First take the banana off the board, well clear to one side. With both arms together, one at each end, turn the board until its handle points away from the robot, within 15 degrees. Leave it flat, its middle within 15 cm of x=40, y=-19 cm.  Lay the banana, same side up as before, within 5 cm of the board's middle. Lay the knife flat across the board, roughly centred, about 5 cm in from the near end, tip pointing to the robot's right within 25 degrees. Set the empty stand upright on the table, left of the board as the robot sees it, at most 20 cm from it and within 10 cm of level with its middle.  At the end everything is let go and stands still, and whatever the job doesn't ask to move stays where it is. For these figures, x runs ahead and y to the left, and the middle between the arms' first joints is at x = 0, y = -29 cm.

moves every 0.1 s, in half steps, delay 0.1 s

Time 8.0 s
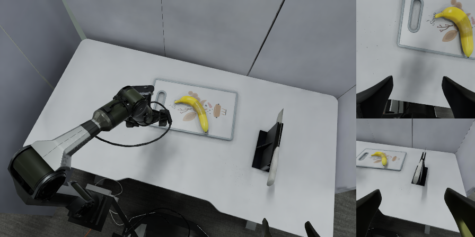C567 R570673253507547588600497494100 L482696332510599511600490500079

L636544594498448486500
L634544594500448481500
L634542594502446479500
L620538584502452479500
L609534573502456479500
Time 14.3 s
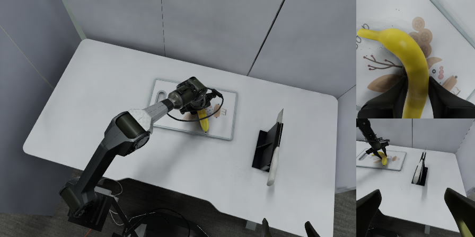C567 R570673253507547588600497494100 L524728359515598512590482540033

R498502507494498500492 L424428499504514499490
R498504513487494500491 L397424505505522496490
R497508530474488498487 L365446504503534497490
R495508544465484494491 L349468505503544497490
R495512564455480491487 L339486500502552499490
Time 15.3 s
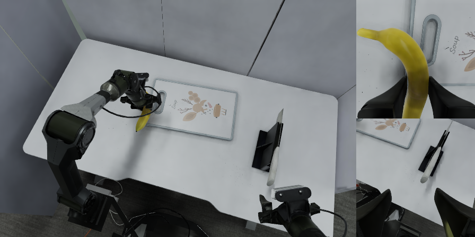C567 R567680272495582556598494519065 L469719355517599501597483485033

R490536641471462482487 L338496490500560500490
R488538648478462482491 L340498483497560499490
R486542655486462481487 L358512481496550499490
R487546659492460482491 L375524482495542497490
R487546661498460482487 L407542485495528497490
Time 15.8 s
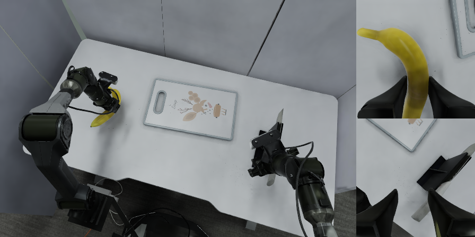C567 R564689301493593535589490545044 L436720354517599496584484449033

R489548660503460482491 L432556483495520497490
R489552660507462483488 L460552487496510499490
R489554659511462482491 L478542496
R487556659516462483487 L490526501
R487556659517462482491 L492516500
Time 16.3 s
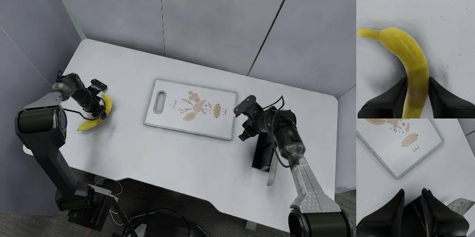C567 R561701334493593535572480566023 L425730351517598492578482440033

R487554659521464481489 L496508499499498498525
R488554657523464480492 L496504499499498498525
R488554657527466479487 L497502499499498498521
R488552655531466480491
R488546636530470482500
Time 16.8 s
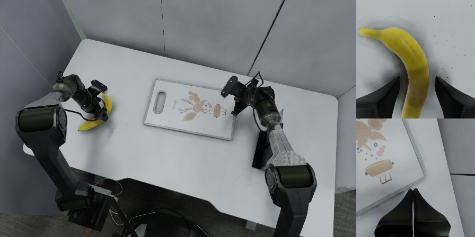C567 R558714367494588547551462578000 L424731351516598492577483439057

R491540618528474483500
R493526584523482487500
R495516558518488490500
R497504532511494495500
R500496519507496496500
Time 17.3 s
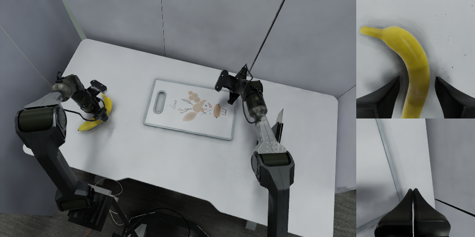C567 R556723386493581558536447577000 L424731351517598492578482439057

R501492510505498496500
R500492508
R502496506
R500496506
R501496504
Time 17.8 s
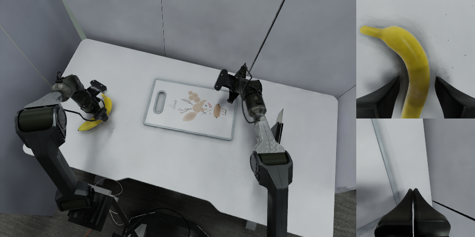C567 R556722388493580560535446577000 L424731351517598492578482440057

R501496504
R501496504
R501496504
R501496504
R501496504
R501496504
R501496504
R501496504
R501498504
R499498504 L500486500
L503472501
L515448508501496502487
L528424514504494505487
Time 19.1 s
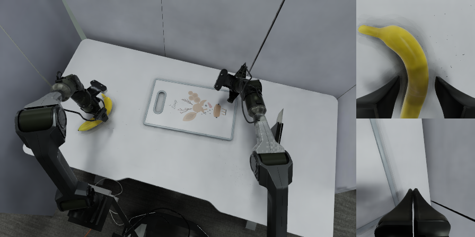C567 R556722388494579560534445576000 L424730351517598491578481440054

L554414525507490508482
L578416530508490512488
L608440538508484512482
L627460544509480514487
L639484549508474512482
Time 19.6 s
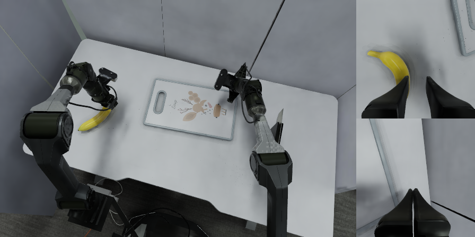C567 R556722388494579561534445576000 L439717358512599497583488446025

L643504550505470511488
L643518550507466508485
L643520550511464507489
L629516544511466503500
L614512538513468500500
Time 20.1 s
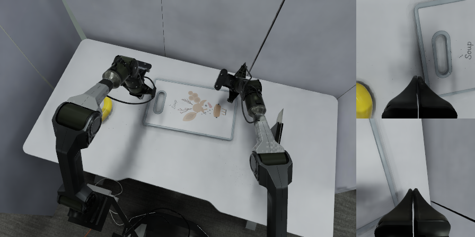C567 R556722388494579561534445576000 L469720368506600503593495464000

L582506529511476501500
L560502523511482501500
L532496515508490500500
L516494510504494501500
L507492508
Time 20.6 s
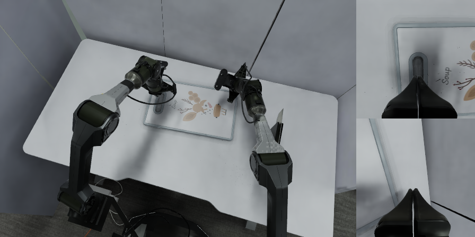C567 R556722388494579561534445576000 L483723372505600508597497477000

L506492506
L503492503
L503492503
L503492503
L503492503
L503492503
L503492503
L505494503
L504496501
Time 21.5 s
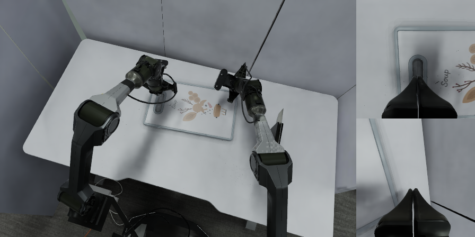C567 R556722388494579561534445576000 L483722373505599509597497478000

L502496499
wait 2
R500508500 L500508500
R501516502498500501500 L501518502
R501534502 L500536500497500503500
R501548502494500500500 L503554501495500504500
R503550501 L503558501493500504500
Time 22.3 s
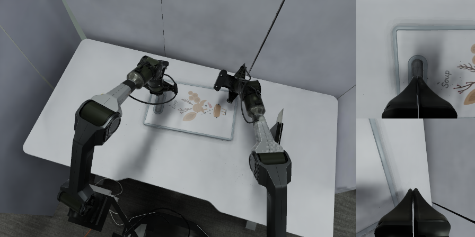C567 R556725389494579560534445576000 L483725373504600508598498478000

R502544499 L506548505
R503532497 L505532511498500501500
R503522497 L506520513
R501516491494500502500 L508510518
R501514483492502500500 L507504523506502498500
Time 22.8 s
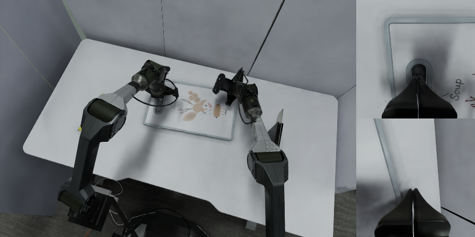C567 R556732389494580559533446577000 L484734373501600504598500478000

R503512470484502501500 L510502526508506498500
R508510458477504501500 L511500528508512498500
R514504443469506501500 L515500529510520497500
R520506429461510502500 L518500526510528499500
R524512409455514504500 L527498525510536499500
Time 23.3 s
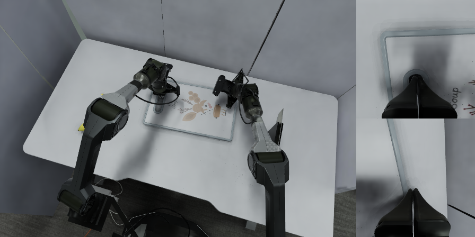C567 R556733384494585552533452581000 L486734377503600507596499472000

R526516395451516505500 L536498527511542501500
R526518381451518505500 L546496526513550500500
R522518369451518503500 L553496521515554500500
R515518359453520504500 L560496517517558501500
R509516355455520504500 L565496515519558500500
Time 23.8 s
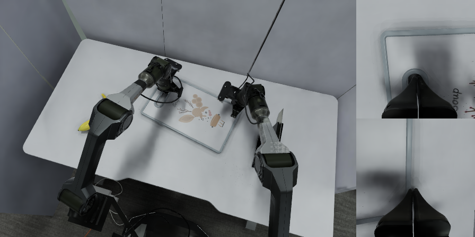C567 R561733366497596529542475587000 L492734381505599512583503444000

R498514354457520503500 L573494511519560500500
R491512356461520502500 L576494508519560500500
R479510358467520502500 L580494502519560500500
R469508361473518502500 L581496498517560501500
R461504368482518502500 L583496491517560501500
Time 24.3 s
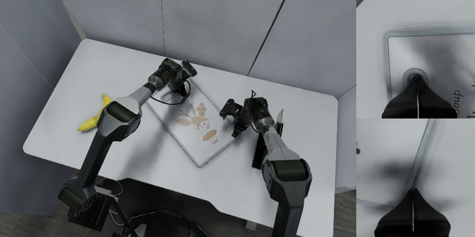C567 R561735339498600506554496584000 L504734382509598519554511417000

R454502374490518501500 L583496485518560503500
R447504378494520502500 L584496474516560503500
R441502384496520501500 L586496467516558503500
R438500396497520503500 L582498462515558502500
R436500403499520503500 L579498459515556502500
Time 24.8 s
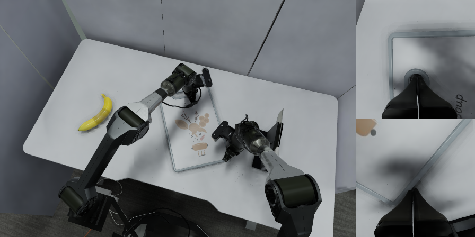C567 R552735315499600501564500577000 L518734378515596523517520404000

R438500417499518503500 L573498458515552502500
R441498424499518503500 L570498457515546500500
R449498438499514503500 L563500459512540498500
R454498447499514503500 L553502462508536500500
R465498463499512503500 L541500470506526500500
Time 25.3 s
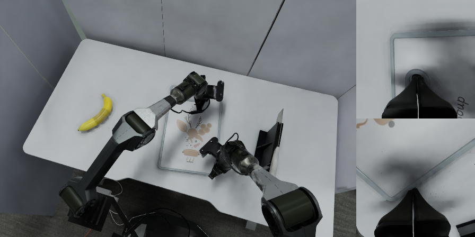C567 R540735300499600501571500570000 L529734370520595525485528405000

R474498470499510503500 L532500475504520499500
R486498481498506501500 L524500484501512497500
R491498486 L519502488501508497500
R496496489 L516502491
R499496490 L516502491
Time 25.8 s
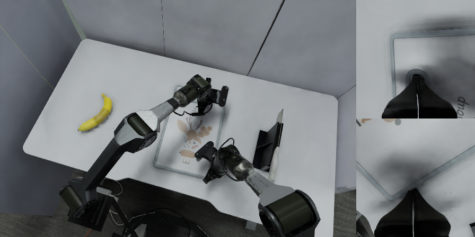C567 R536735296499600501573500568000 L532734368521594525475530408000

R499498490 L516502491
R499498490 L514500491
R499496490 L516502491
R499496490 L516502491
R499498490 L516502491
R499498490 L514502491
R499496490 L514500491
R500496492 L514502491
R499498490 L514502491
R501494489 L512498492
R501492491 L510496493
R503476489 L506484494501502496514
R504462486 L503474495501502496506
R500432475503498503500 L483456493499498498506
R495410464505496503500 L464440492497494499500
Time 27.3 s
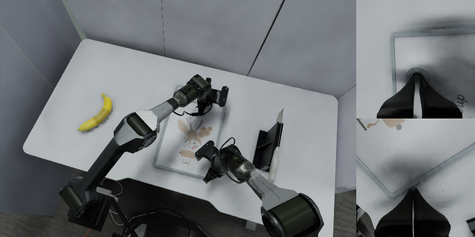C567 R536731297498600503573500568000 L531733367522594525475530408006

R494388441511492507514 L424434492492486502512
R496380421514492510509 L393436492489478505509
R520384408519500513514 L356452488484470509514
R537390403522508518508 L334464485480464510510
R561406406526524521516 L326472479478460511514
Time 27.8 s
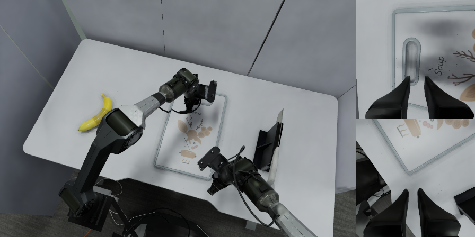C567 R535707287490598518570494571016 L514721364515597521483524404024

R577418411527534525512 L325474477480456508510
R584430421532542530516 L327474474482454508514
R586436425537546530511 L326474473483452505510
R581442431542550529516 L328474472487450504514
R576444434546552527511 L327474470488446502509
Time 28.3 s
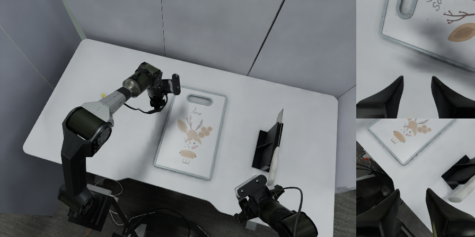C567 R551687272479585548586492550042 L480716360504599513510512401047

R575448437549554524515 L329474469490444501513
R576450441551558522511 L329476469491440499510
R565460446546556513506 L330484467489438499514
R550466451539548511500 L334494466489436499509
R531480465527534506500 L353506464487440500500
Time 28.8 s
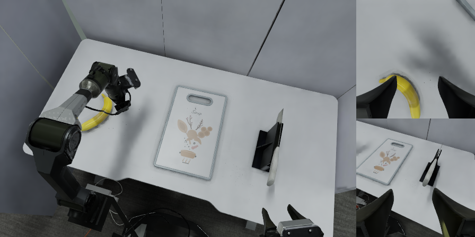C567 R567673261495556583599495509060 L445711356499600508548508412069

R521490474516526505500 L372514465487446500500
R514502485505516503500 L407516470489460499500
R506510492499508503500 L435514474491470497500
R501512496 L465510482493482498500
R499510496 L484506484495490497500
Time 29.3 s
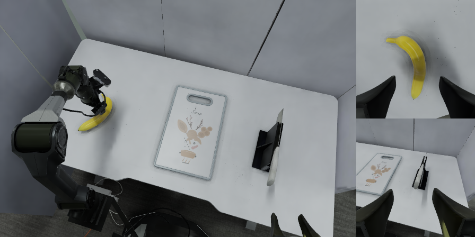C567 R570670257505546589600496496060 L424713353496600502571504430071

R499512496 L493506485495494497500
R499512496 L495506485495494497500
R499510496 L496506487495494497500
R499510496 L498506486495494497500
R499510498 L496506487495494497500
R499510498 L496506487495496497500
R499510498 L496506487495496497500
R497510499 L496506487495496497500
R497510497 L496506487495496497500
R497510497 L496506487496496499500
R499510498 L498506488
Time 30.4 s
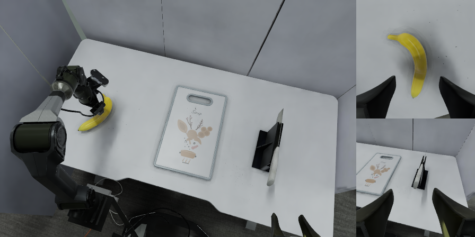C567 R571670257506546589600496495060 L423713352497600501573503432071

R499510498 L500504492
R497510497 L498502494
R497510497 L498500494
R497510497 L498500494
R497510499 L499500496
R497510499 L499500496
R497510497 L499500496
R497510497 L499500496
R499510498 L499500496
R497510499 L499500496
R497510497 L499500496
R497510497
R497510499
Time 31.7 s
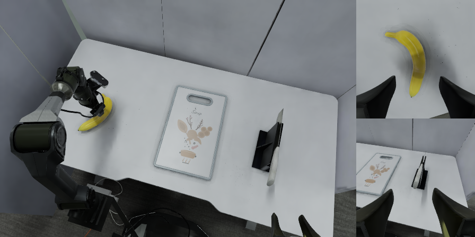C567 R571670257507546589600496495060 L423713351497600500574502432071

R497510499
R497510497
R497510497
R497510499 L501510502500498500493
R497510499 L501520502502498499493
R497510497 L504544505506494498492
R497510497 L507566510508492500495
R497510499 L509582514512490498500
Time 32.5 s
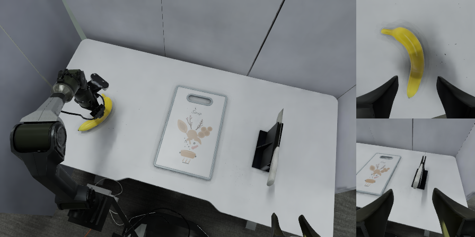C567 R571670257507546589600496495060 L423717350497600499575502434061

R497510499 L511588515512490498500
R497510497 L511572515510494499500
R497510497 L510556513508496500500
R497510499 L510536512506498498500
R497510499 L507526510
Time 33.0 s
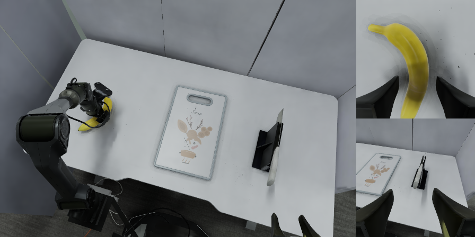C567 R571670257507546589600496495060 L423731350497600503579504439060

R497510497 L507516508504502499491
R497510497 L507510508504502499491
R497510499 L506508506504502499460
R497510499 L506508506502502499460
R497510497 L506508506502502499462
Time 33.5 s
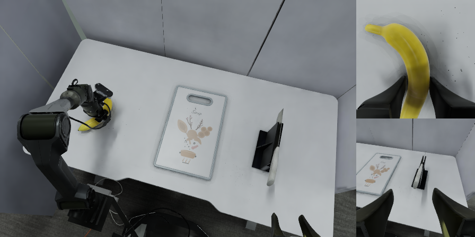C567 R571670257507546589600496495060 L424733351498600504579505439036

R497510497 L506508506502502499467
R497510499 L506508506502502499467
R497510499 L506508506502502499467
R497510497 L506508506
R497510497 L506508506
R497510499 L506508506
R497510499 L506506506
R497510497 L506506506
R497510497 L506506505
R497510499 L504506505
R497510499 L504506505
R497510497 L503506503
R497510497 L503506503
R497510499 L503506503
R497510499 L503506503
R497510497 L503506503
R497510497 L503506503
R497510499 L503506503
R497510499 L503506501
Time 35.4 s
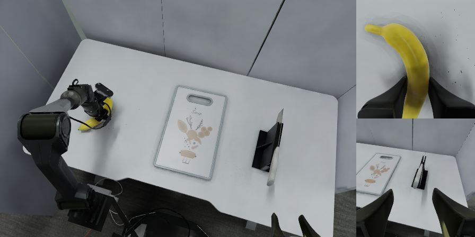C567 R571670257507546589600496495060 L424733351498600505579505439033

R497510497 L503506501
R497510497 L503506501
R497510499 L504496501
R497510499 L506488500
R497510497 L523466499496502499490
R497510497 L539444496492504500490
R497510499 L568428489492512500490
R497510499 L591418484492518500490
R497510497 L619430478496530501490
R497510497 L635446475501538502490
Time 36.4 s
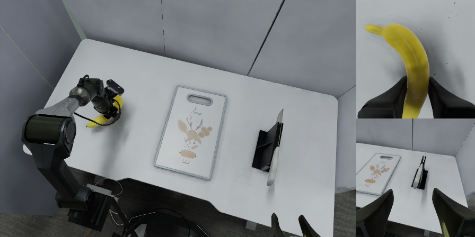C567 R571670257507546589600496495060 L438725350499600500574501432033

R497510499 L646460471503544501490
R497510499 L649466473506548500490
R497510497 L651468474506548500490
R497510497 L651474474506548500490
R497510499 L650478472504548501490
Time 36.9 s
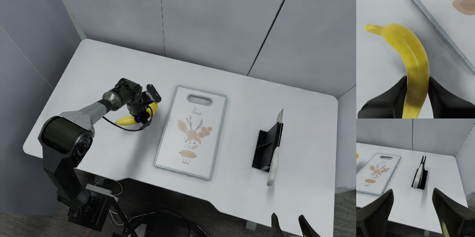C567 R571670257507546589600496495060 L470720344501600503547502412033

R497510499 L649478473504550501490
R497510497 L645480474505548503490
R497510497 L642482472505546503490
R497510499 L624498476505540503490
R497510499 L606512477505532503490
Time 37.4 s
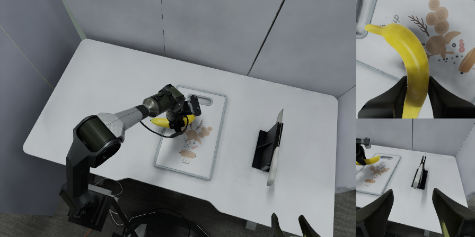C567 R571670257507546589600496495060 L503721337504600504515503401033

R497510497 L571528486505522503490
R497510497 L546534494503512503490
R497510499 L524528503504506501490
R497510499 L516518510
R497510497 L510502513506502498490
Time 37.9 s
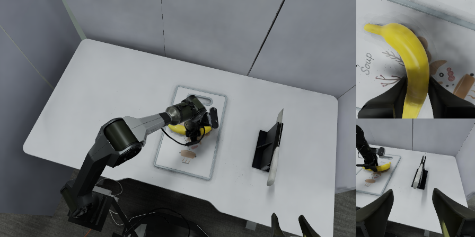C567 R571670257507546589600496495060 L515730332502600503503503400033

R497510497 L505504511
R497510499 L501502510504502499526
R497510499 L500502508504502501526
R497510497 L499502509503502501521
R497510497 L495494506
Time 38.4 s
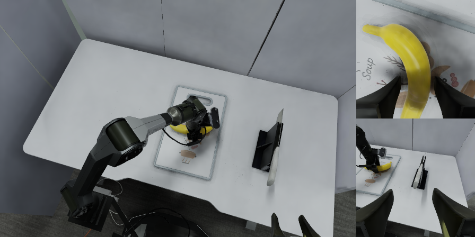C567 R571670257507546589600496495060 L517731333503600504502504400055

R497510499 L495488506
R497510499 L496486508
R497510497 L496486508
R497510497 L496486508
R497510499 L496486508
R497510499 L496486508
R497510497 L495488506
R497510497 L497488505
R497510499 L499490504
R497510499 L499490504
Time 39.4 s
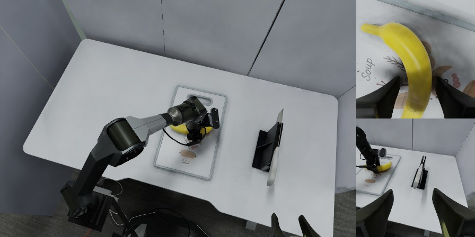C567 R571670257507546589600496495060 L517732334503600505502505400057

R497510497 L499490504
R497510497 L499490504
R497510499 L499490503
R497510499 L499490503
R497510497 L496492501
R497510497 L499492503
R497510499 L499492503
R497510499 L499492503
R497510499 L496492501
R497510497 L496492501
R497510497 L498492501
R497510499 L498492501
R499510498 L498492501
R499510498 L499492503
R499510498 L499478503503498497500
R497508499 L501464502505498494500
R497508499 L507444496506492486500
R497508499 L510432486504486480500
R499508498 L524432469502472466506
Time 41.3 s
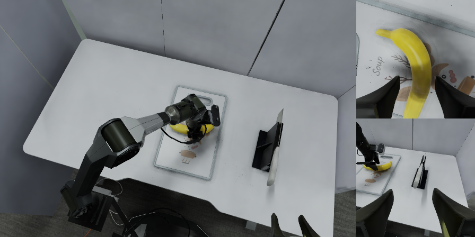C567 R571670257506546588600497495060 L517725334506599508503507400057

R499508498 L541432458500460454506
R499508498 L557444447494448441505
R497508499 L566452442489440437500
R497506499 L569458441484436434500
R497506499 L569458441479434433500
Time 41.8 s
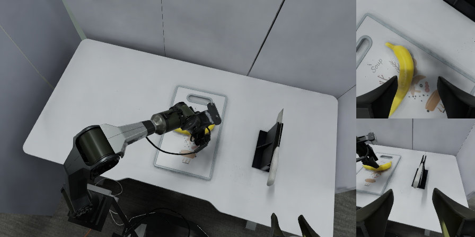C567 R571670257506546588600497494060 L525713326534593513534501406064

R499506498 L568456441475436432505
R499506498 L566452444472438431505
R499506498 L566454444468440430506
R497506499 L566458444464440432500
R497506499 L566466442462442432500
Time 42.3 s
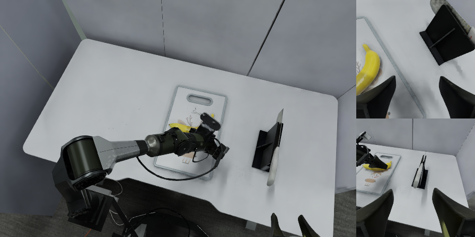C567 R571670257506546588600497494060 L540705313565574520562464430071

R497504499 L566472442458442433500
R499504498 L567480439456446432505
R499504498 L567492439456450434505
L563498441456452434505
L561498441458454431500
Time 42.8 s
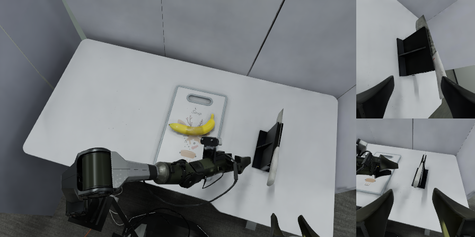C567 R571671257506547588600497495060 L554699299583547530555422470077

L553492448463458436500
L545488457468464439500
L529488472477472453500
L518492484484480463500
L507494496492486480500
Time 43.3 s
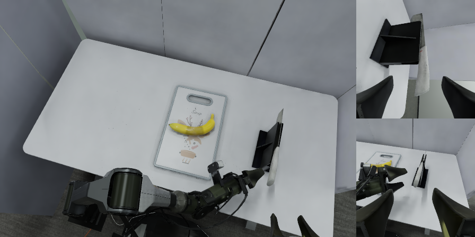C567 R571671256506547588600497495060 L564699289588522543525403500079

L503496501496492489500
L499498504500494494500
L499498504501496496500
L499500503
L499500503
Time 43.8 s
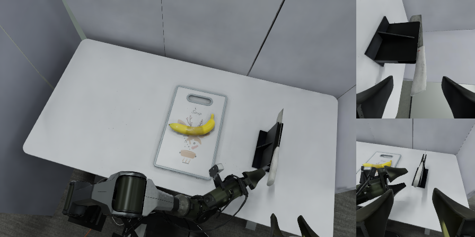C567 R571671256506547588600497495060 L565699288587519545519402504079

L499500503
hold
L499500503
L499500503
hold
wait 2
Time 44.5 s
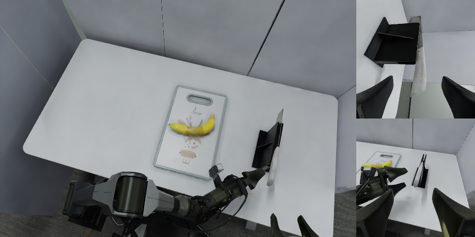C567 R571671256506547588600497495060 L565699288587517546518402504079

hold
hold
L509500501501500497491
L518500503503500495491
L536500508505500490490
L549500510508500487495
